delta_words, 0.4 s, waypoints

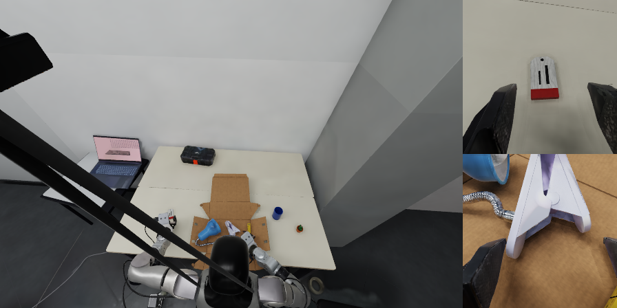R 43 1008 330, -60 45 66, 76 4 65, 82. L -355 974 425, -17 46 87, 98 0 19, 58. Camera 1034, 0 72 69, 100 0 0

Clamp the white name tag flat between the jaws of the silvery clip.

R left 4 up 4 near 1 tipaway 2 tipright 4 open 1 L left 4 down 16 away 12 ccw 2 close 7
